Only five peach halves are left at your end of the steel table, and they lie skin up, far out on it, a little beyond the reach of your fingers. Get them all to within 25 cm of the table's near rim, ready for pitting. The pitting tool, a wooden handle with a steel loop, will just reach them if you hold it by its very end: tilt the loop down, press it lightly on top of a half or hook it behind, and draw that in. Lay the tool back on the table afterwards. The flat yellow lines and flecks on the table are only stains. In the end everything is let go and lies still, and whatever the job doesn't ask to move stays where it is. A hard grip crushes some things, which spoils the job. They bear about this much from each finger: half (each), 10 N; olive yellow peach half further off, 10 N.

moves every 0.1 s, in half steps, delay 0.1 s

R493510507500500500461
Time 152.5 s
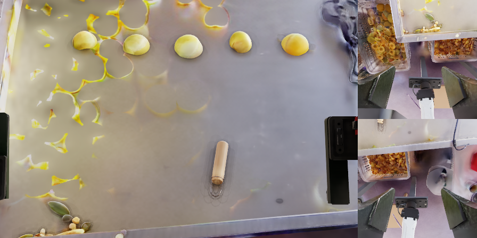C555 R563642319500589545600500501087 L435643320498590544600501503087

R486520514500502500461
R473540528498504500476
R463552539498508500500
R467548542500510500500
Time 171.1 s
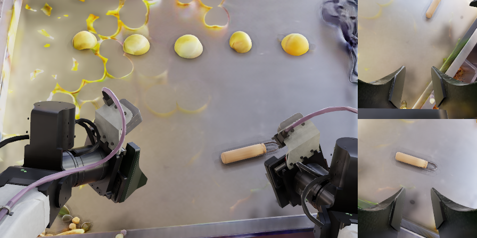C555 R550693356464547581586484548048 L486686352568553551567485427048

R529408525538544517500 L571528539528536482500
R529402525538546517500 L574526541530538482500
R525402523538542515500 L569522538530536484500
R525402523540540515500 L574518543532536484500
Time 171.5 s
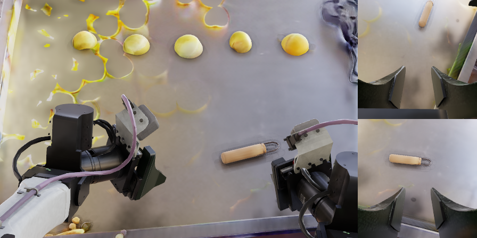C555 R552691354476542588595491530048 L496697356579544543553486416048

R525404521540542517500 L577504551536536481500
R525408519538540517500 L575496553536534481500
R521406522538534513500 L574496547532532482500
R521404524538530511500 L569494538528528484500
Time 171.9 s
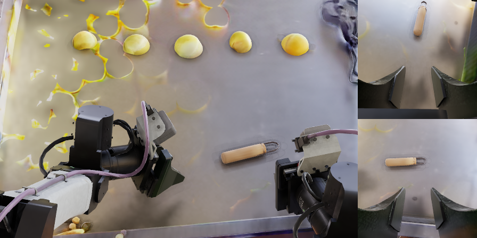C555 R554691353485539591598495518048 L504701362586536537542490410048

R519406524537526507500 L563492534527524487500
R515410522535522506500 L554492525523520489500
R513412523535518506500 L545490523517516490500
R513414521535516504500 L541490519513514492500
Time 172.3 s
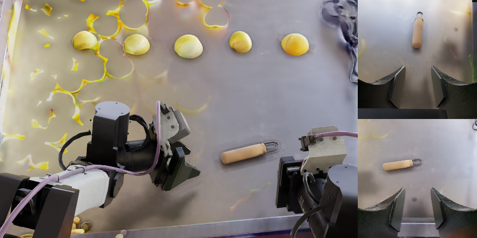C555 R555689353491536593600498510048 L513703366591529531534496406048

R513414521535516504500 L536490516511512493500
R511414521535514504500 L534492512509510495500
R511412523534514502500 L532496510507510495500
R509412523534514502500 L530498510507508495500
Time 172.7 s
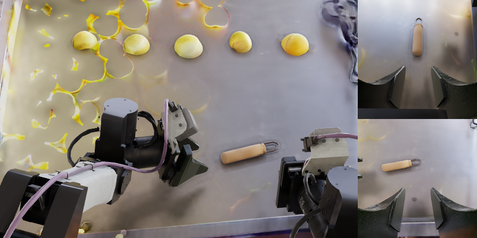C555 R555689353493536593600500507048 L516702368592527530531498405048

R509412521532514502500 L530498510507508495500
R508420519531510502500 L525498509505506495500
R508440517524508501500 L519498510505506495500
R506464513516504500500 L515496508505504495500
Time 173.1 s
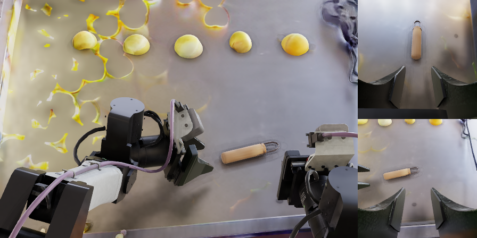C555 R556681355498526597600500502048 L519703368592526528530500404048

R503478510510502501500 L511496509503504496500
R501488506 L511498509503504496500
R499494504 L511498507503504496500
L511498505501504496500
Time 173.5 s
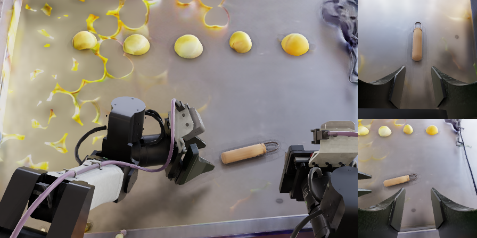C555 R557678356499521598600500501048 L519703369592525529529500404048

L508498499
L506496499
L504496499
hold
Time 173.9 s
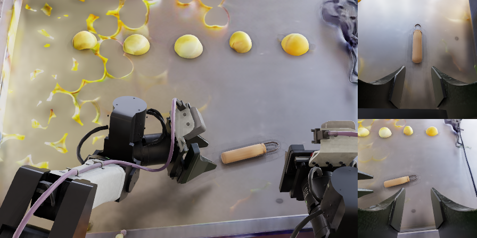C555 R557678356499521598600500501048 L520702369593524527528500404048

hold
hold
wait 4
L506512503501500494500
L513520506504500487500
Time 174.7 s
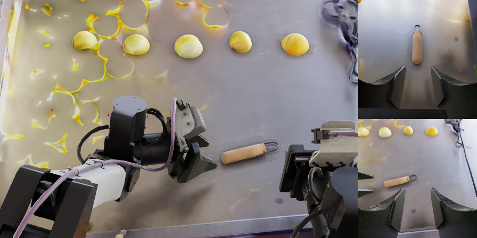C555 R557678356499521598600500501048 L520702369593523527528500404048

L521530509506500483500
L528530511507500479500
L521510507508500483500
L524494511510500485500
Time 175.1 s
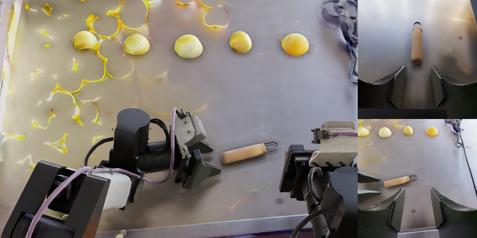C555 R557678356499521598600500501048 L523710370595517527528498404048

L522482515510500487500
L524490515508500487500
L515498508505500491500
L513500506503498494500
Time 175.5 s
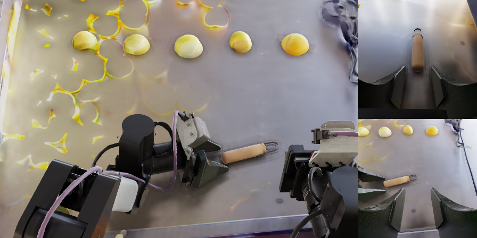C555 R557679356499522598600500501048 L528710372596510527527500404048

L511496509503498496500
L515494510503498496500
L515498510503498496500
L515504510
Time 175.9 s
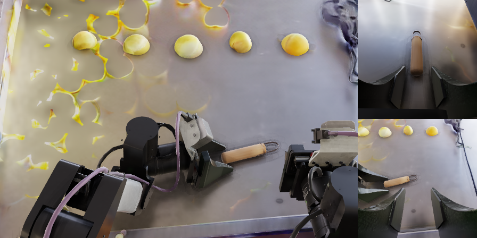C555 R557678356499521598600500501048 L530710372596507526526500403048

L509504509
L503500508502494498500
L497498508502494498500
L495498511502494500500
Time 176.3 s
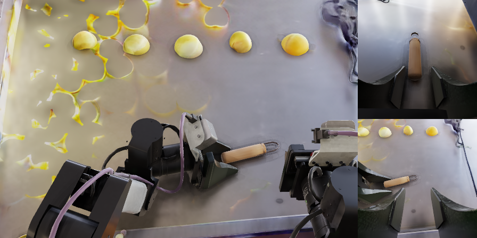C555 R557678356499522598600500501048 L532710372597506525525500403048

L495500511500494500500
L495502509500494500500
L495502509500494500500
L495502509
L495502507
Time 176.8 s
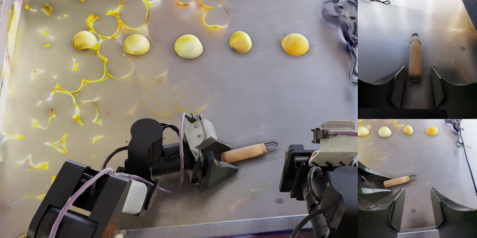C555 R557679356499522598600500501048 L532710372597506525525500403048

L497502504
hold
hold
hold
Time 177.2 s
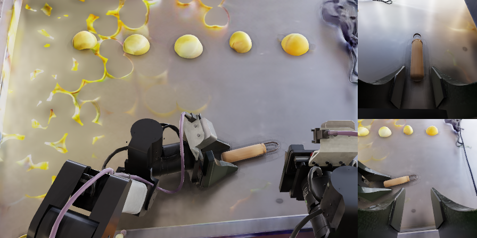C555 R557679356499522598600500501048 L532710373596506527527500404048

hold
hold
L500502498500500500460
L500502498500500500460
L500502498500500500469
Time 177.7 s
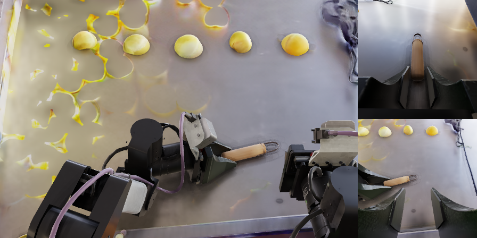C555 R557679356499522598600500501048 L532710373596506527527501404027

L500502498500500500478
L500502498500500500478
L498502498500500500478
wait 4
L500488500
L502472502504500499490
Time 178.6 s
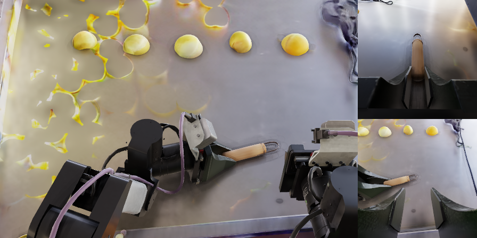C555 R557679356499522598600500501048 L532710373596506527527501404023

L502434504505500495490
L502396504509500493490
L493352507511498491490
L495356509511498493490
L492330513513496490490
L465366527505484493490
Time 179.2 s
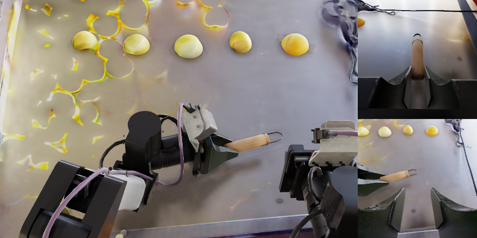C555 R557679356499522598600500501048 L532699373596502527527503404023

L441400542498472496490
L428424549496468499490
L418444557494462501490
L419452559494460503490
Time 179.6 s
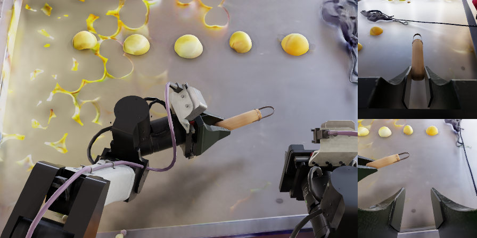C555 R557679356499522598600500501048 L523689380592501540539502408023

L428452551496464502490
L426446554498462502490
L420444556500462502490
L424442554500464502490
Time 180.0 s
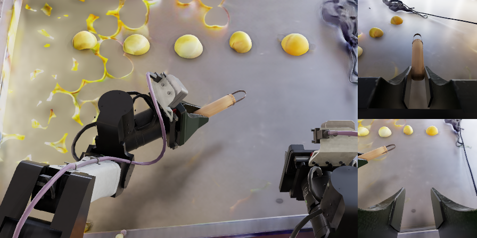C555 R557679356499522598600500501048 L513691387583505555555498417023

L418444557500462502490
L419442559502460504490
L424438556504464503490
L427444558502464504490
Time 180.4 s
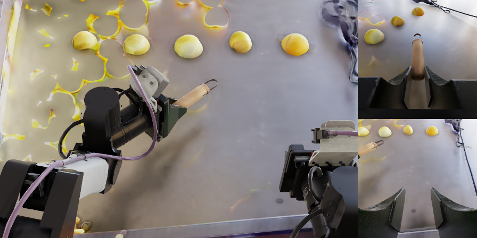C555 R557679356499522598600500501048 L502694394572511569569495428023

L425452562502464504490
L427460564502466504490
L422462566501464504490
L416472567499462504490
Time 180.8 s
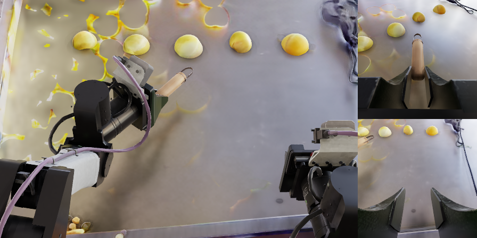C555 R557679356499522598600500501048 L492693402560513579580496440023

L421482562497464504490
L417492561495462505490
L415496561493460505490
L420492556493462505490
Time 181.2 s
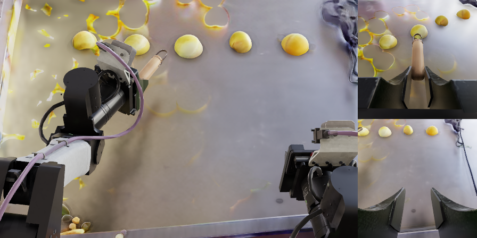C555 R557679356499522598600500501048 L482693410544515588590497456023

L417486559495460505490
L413484561494460503490
L416484557494462503490
L414488553492462503490
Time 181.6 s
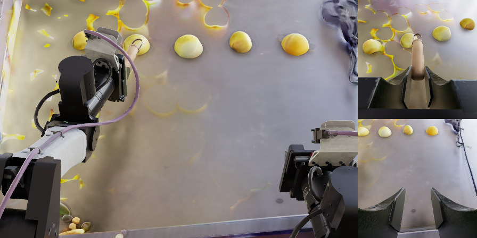C555 R557679356499522598600500501048 L471692419528518594596498472023

L417490547492464503490
L425490542494468503490
L432490535494472503490
L451488524496480502490
